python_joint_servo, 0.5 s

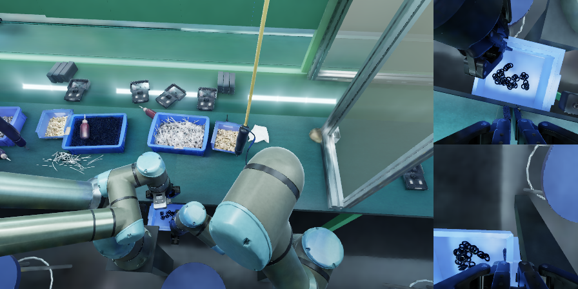R joints 150 -60 139 -188 -82 -29, 83 181 -57, 3 34 -94, -100 0 -3, 7. L joints 23 -128 163 -125 -90 -78, 185 211 21, -1 0 -100, -21 98 0, 6. Camera -140 8 1002, 51 1 -86, 5 -100 1
right.servo_j([2.614, -1.056, 2.430, -3.278, -1.432, -0.498])
right.gripper.move(0.007)
left.servo_j([0.406, -2.234, 2.840, -2.190, -1.578, -1.367])
left.gripper.move(0.006)

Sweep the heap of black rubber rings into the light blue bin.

right.gripper.move(0.000)
left.servo_j([0.484, -2.230, 2.785, -2.138, -1.578, -1.290])
left.gripper.move(0.007)
